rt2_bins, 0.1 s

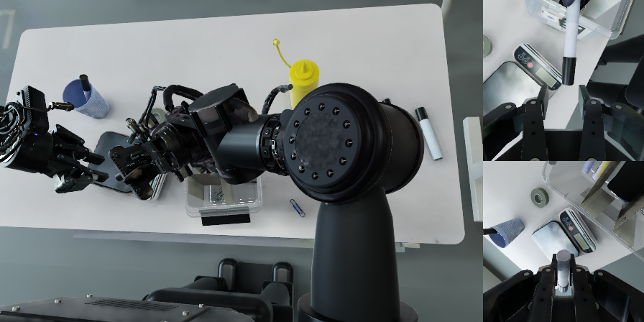R 339 86 210, 17 50 -85, -73 -52 -45, 16. L 298 200 224, -1 -40 -92, -86 -47 21, 38. Camera 161 -193 851, 24 17 -95, 7 -98 -16

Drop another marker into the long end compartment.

0 133 119 128 129 134 121 255 131 134 130 130 123 130 142
